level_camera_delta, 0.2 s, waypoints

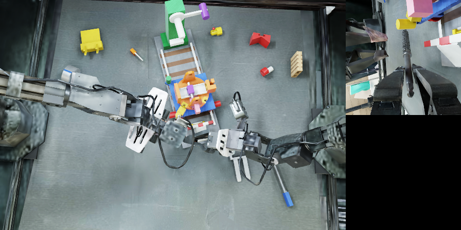R 44 863 151, -88 41 24, 42 91 1, 10. L -22 843 179, 41 91 -2, 43 -18 88, 26. Camera 948, 1 97 25, 100 -1 0

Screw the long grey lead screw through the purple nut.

R500500500500500500490 L499492497494498494501
